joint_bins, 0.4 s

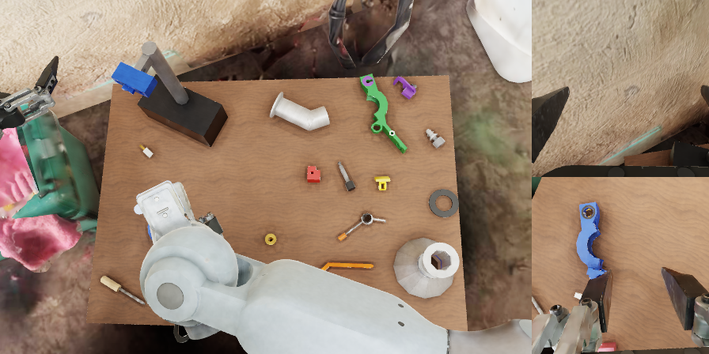R joints -48 56 -39 119 84 -41 65, 270 10 196, 30 25 -92, 47 -88 -9, 43. L joints 89 -70 -28 -122 -17 19 -4, 481 209 383, 95 -15 -28, -15 -99 -1, 101. Camera 147 -199 967, 26 11 -96, 3 -99 -11

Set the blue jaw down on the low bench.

159 168 104 101 182 128 177 106 128 130 129 128 126 127 126 255
